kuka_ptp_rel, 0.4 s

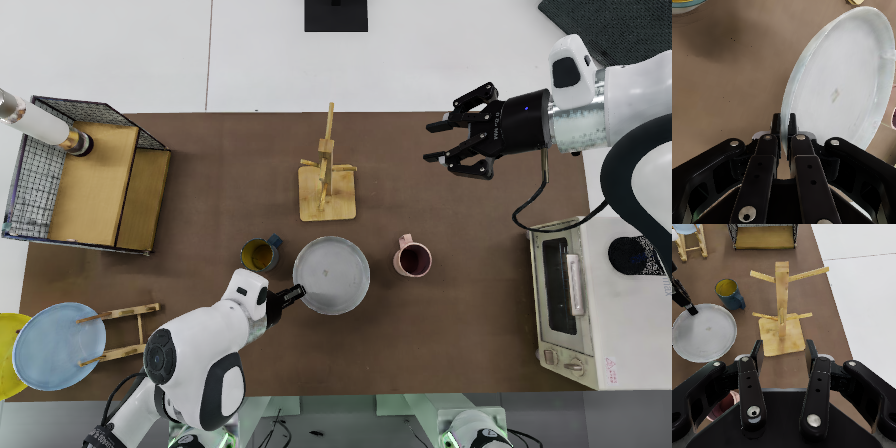R joints -18 22 31 -72 33 105 -76, 684 -155 397, 11 70 -71, 99 -14 1, 47. L joints -42 -13 7 -146 -37 153 -27, 433 90 136, 20 -45 -87, 39 -78 49, 7. Camera 479 12 882, 15 -1 -99, -2 -100 1

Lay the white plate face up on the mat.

R: GRIP(47.9)
L: PTP_REL {A1 -3.81, A2 8.02, A3 1.45, A4 3.33, A5 -15.37, A6 4.49, A7 12.91}
L: GRIP(0.0)
